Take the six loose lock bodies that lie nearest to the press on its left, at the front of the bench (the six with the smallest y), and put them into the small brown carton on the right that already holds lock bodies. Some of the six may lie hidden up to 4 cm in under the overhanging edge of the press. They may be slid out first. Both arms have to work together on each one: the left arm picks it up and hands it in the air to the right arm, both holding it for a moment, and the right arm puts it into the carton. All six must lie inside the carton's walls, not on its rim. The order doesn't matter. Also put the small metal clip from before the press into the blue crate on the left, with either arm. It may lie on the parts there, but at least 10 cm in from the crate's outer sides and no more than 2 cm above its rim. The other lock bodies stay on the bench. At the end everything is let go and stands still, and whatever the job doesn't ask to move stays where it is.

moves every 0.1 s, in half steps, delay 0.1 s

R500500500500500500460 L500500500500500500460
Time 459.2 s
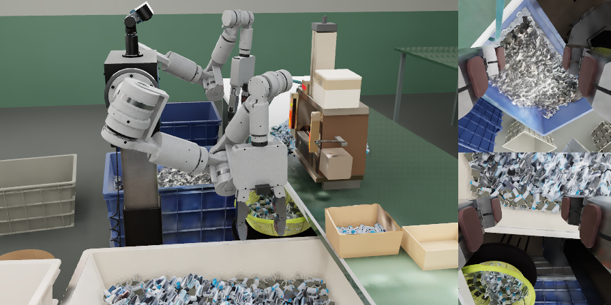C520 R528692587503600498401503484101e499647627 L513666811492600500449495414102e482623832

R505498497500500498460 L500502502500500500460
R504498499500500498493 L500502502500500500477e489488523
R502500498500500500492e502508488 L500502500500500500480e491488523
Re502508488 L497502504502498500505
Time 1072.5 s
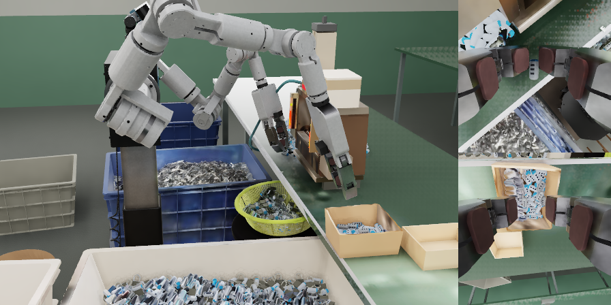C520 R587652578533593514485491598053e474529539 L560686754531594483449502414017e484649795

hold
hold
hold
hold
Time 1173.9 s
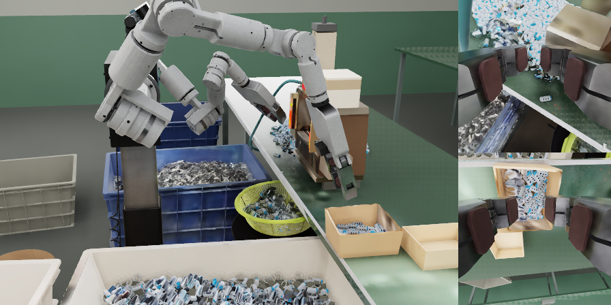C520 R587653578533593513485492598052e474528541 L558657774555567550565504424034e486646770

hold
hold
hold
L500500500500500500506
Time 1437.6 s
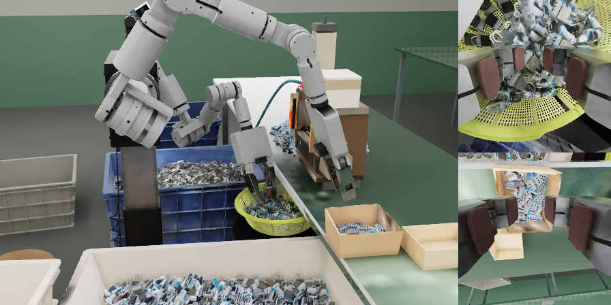C520 R586653578533594513484491598052e474518568 L540714692527591468422501438038e470667777

L506494501
L502498500500500500507
hold
hold
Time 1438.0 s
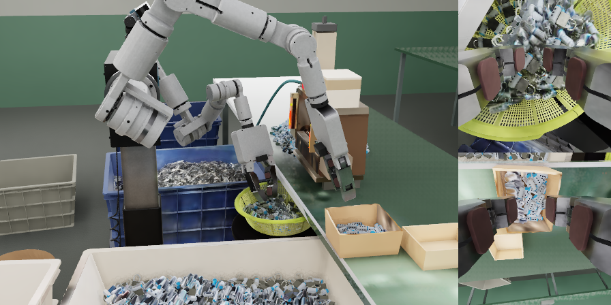C520 R586653578533594513484491598053e474518568 L541713692527590467422501438038e472665778

hold
L500500500500500500507
hold
hold
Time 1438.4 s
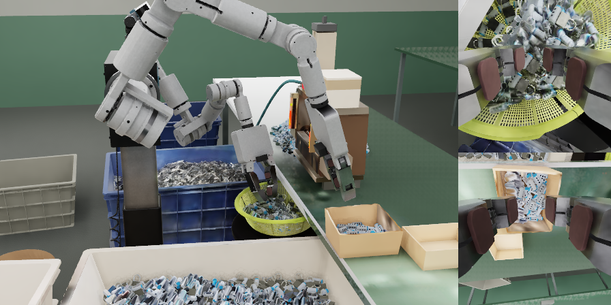C520 R586653578533594513484491598052e474518568 L541713692527590467422501438039e472665778

hold
L500500500500500500508
hold
hold
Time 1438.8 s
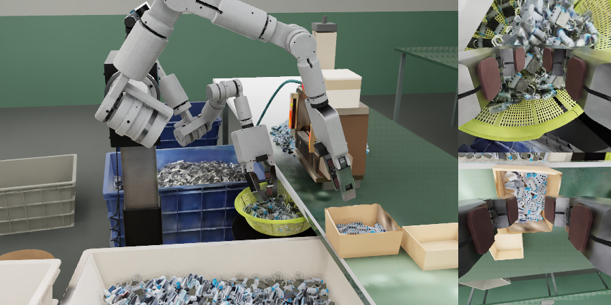C520 R586653578533594513484491598052e474518568 L541713692527590467422501438037e472665778

hold
L500500500500500500508
hold
hold
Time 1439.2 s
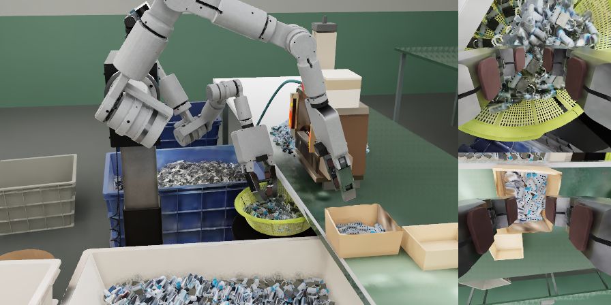C520 R586653578533594513484491598053e474518568 L541713692527590467422501438037e472665778

hold
L500500500500500500508
hold
hold
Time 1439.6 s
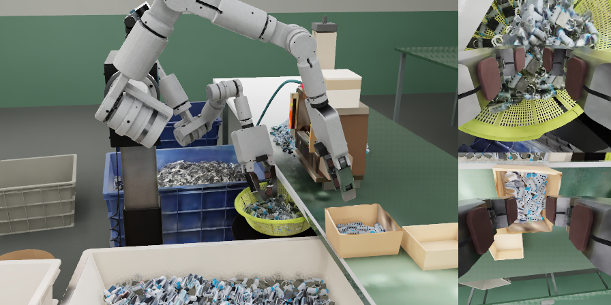C520 R586653578533594513484491598052e474518568 L541713692527590467422501438036e472665778

hold
L500502500500500500505
hold
hold
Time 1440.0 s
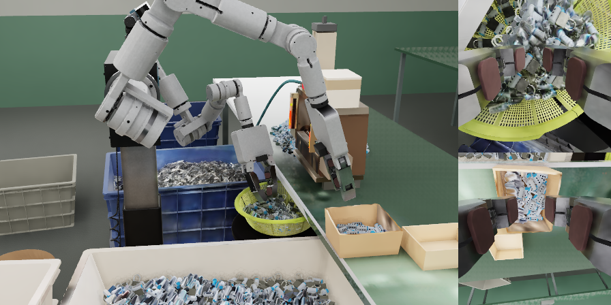C520 R586653578533594513484491598051e474518568 L541713692527590467422501438037e472665778

hold
L500500500500500500507
hold
hold
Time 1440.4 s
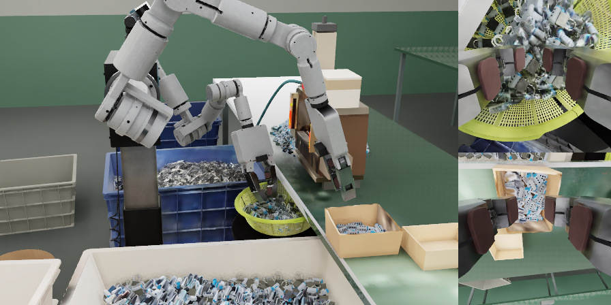C520 R586653578533594513484491598052e474518568 L541713692527590467422501438037e472665778

hold
L500500500500500500509
hold
hold
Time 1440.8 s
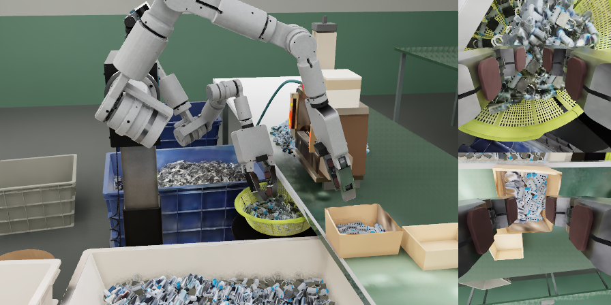C520 R586653578533594513484491598053e474518568 L541713692527590467422501438035e472665778

L500500500500500500506
hold
hold
hold
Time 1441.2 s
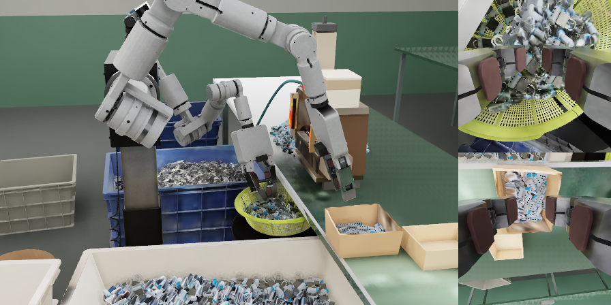C520 R586653578533594513484491598052e474518568 L541713692527590467422501438034e472665778

L500500500500500500508
hold
hold
hold
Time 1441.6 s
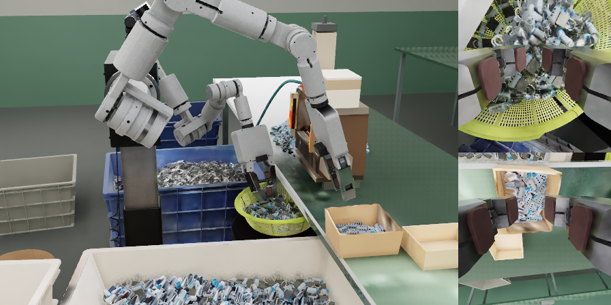C520 R586653578533594513484491598052e474518568 L541713692527590467422501438035e472665778

L500500500500500500506
hold
hold
hold
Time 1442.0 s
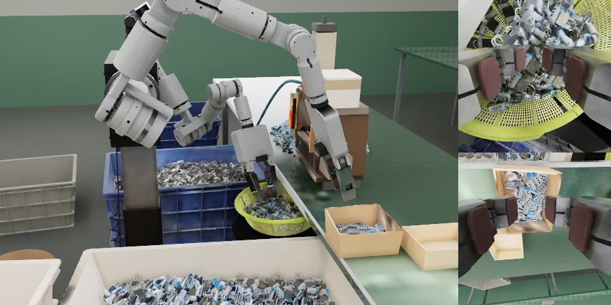C520 R586653578533594513484491598053e474518568 L541713692527590467422501438035e472665778

L500500500500500500505
L500500500500500500505
hold
hold
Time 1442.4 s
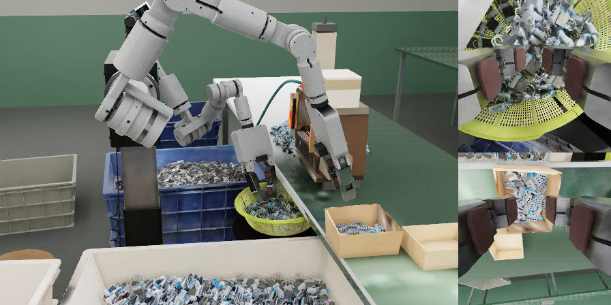C520 R586653578533594513484491598052e474518568 L541713692527590467422501438035e472665778

L500500500500500500506
L500500500500500500505
hold
hold
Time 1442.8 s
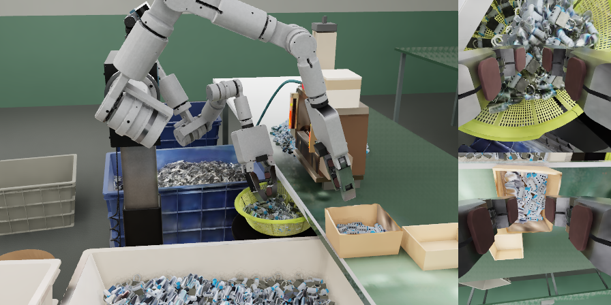C520 R586653578533594513484491598051e474518568 L540713692527590467422501438035e472665778

L500500500500500500506
hold
hold
hold
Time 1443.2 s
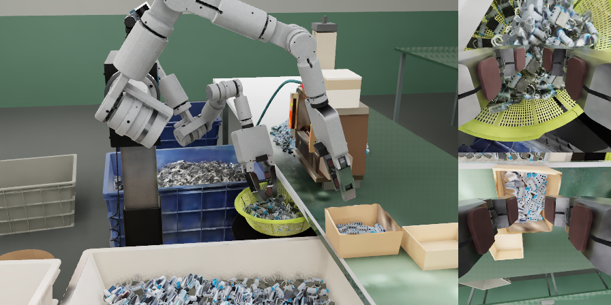C520 R586653578533594513484491598052e474518568 L540713692527590467422501438036e472665778

hold
L500500500500500500506
hold
hold
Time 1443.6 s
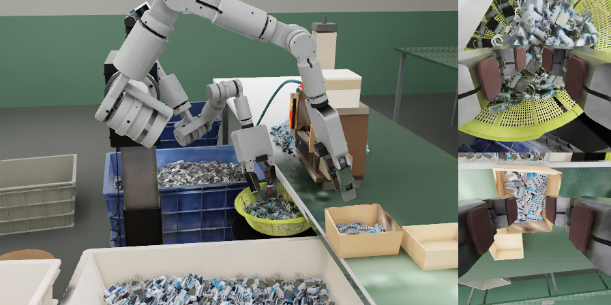C520 R586653578533594513484491598053e474518568 L540713692527590467422501438035e472665778

L500500500500500500505
hold
hold
hold
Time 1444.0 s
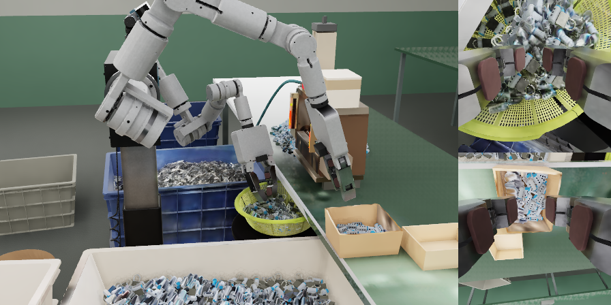C520 R586653578533594513484491598052e474518568 L540713692527591467422501438036e472665778

L500500500500500500505
L500500500500500500506
hold
hold
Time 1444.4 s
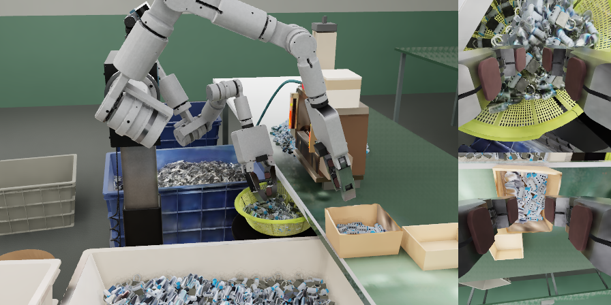C520 R586653578533594513484491598052e474518568 L540713692527591467422501438034e472665778

L500500500500500500507
hold
hold
hold
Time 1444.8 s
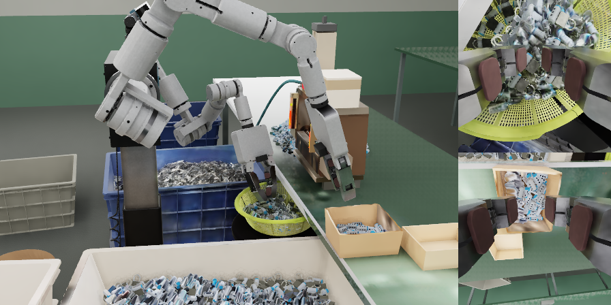C520 R586653578533594513484491598053e474518568 L540713692527591467422501438033e472665778

L500500500500500500508
hold
hold
L500500500500500500505
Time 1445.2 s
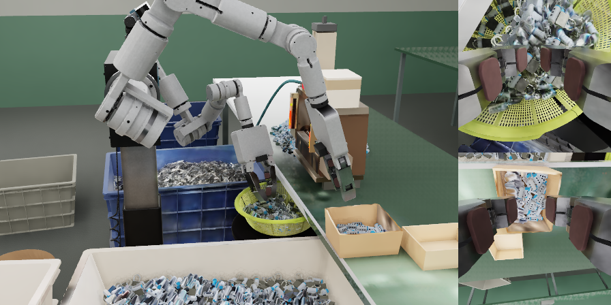C520 R586653578533594513484491598052e474518568 L540713692527591467422501438035e472665778

hold
hold
hold
L500498500500500500509
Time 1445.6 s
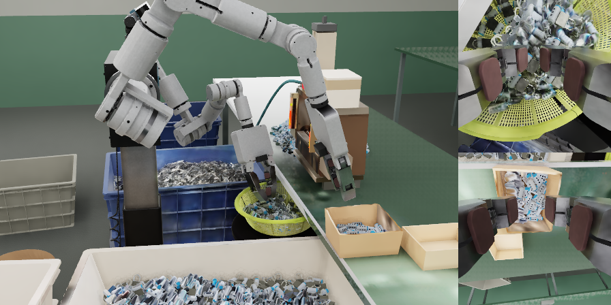C520 R586653578533594513484491598051e474518568 L540713692527591467422501438035e472665778

hold
hold
hold
L500500500500500500506
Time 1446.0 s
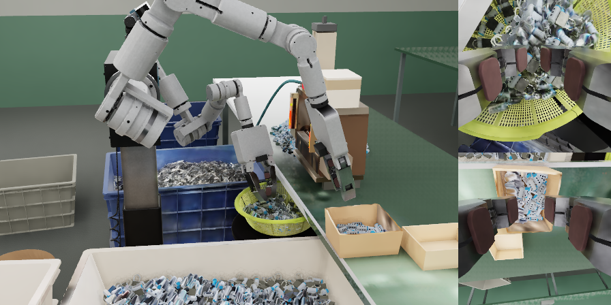C520 R586653578533594513484491598052e474518568 L540713692527591467422501438036e472665778

hold
hold
hold
L500500500500500500509
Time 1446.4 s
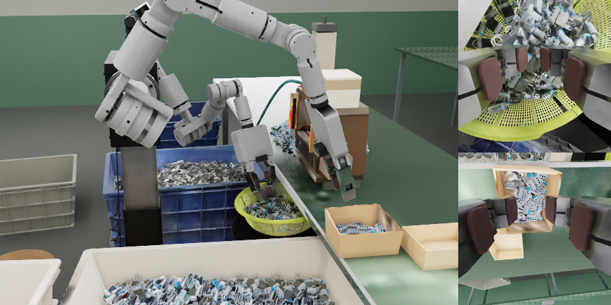C520 R586653578533594513484491598053e474518568 L540713692527591467422501438035e472665778

hold
hold
hold
L500500500500500500506
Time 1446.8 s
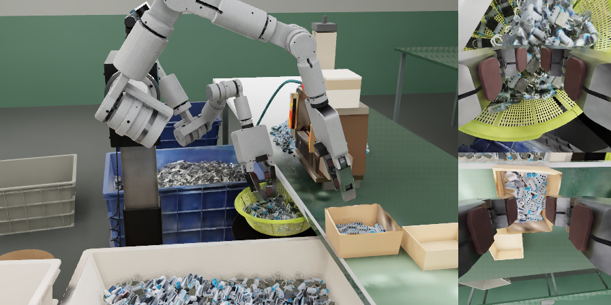C520 R586653578533594513484491598052e474518568 L540713692527591467422501438036e472665778

hold
hold
hold
L500500500500500500506
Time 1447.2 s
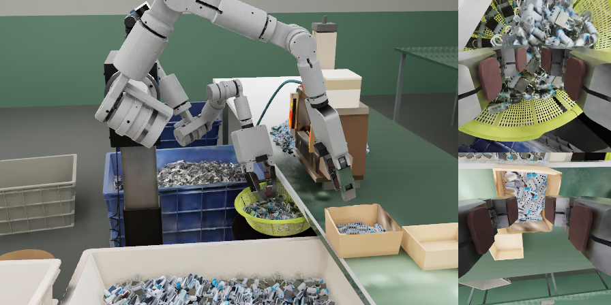C520 R586653578533594513484491598051e474518568 L540713692527591467422501438037e472665778

hold
L498488498502492502517
L496476497501484504523
L497470493499482504500
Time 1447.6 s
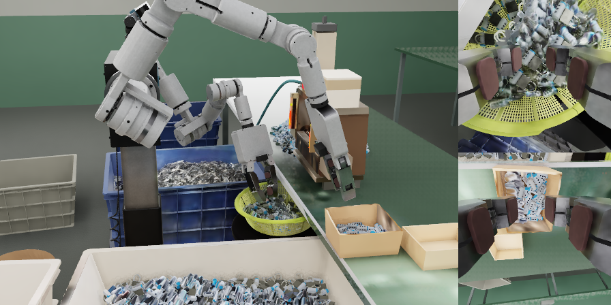C520 R586653578533594513484491598052e474518568 L540712693527591470425501434053e473664777

L499478496499488504500
L499478496502488502500e520476491
L498474500504482503500e524472491
L500470502504482503506
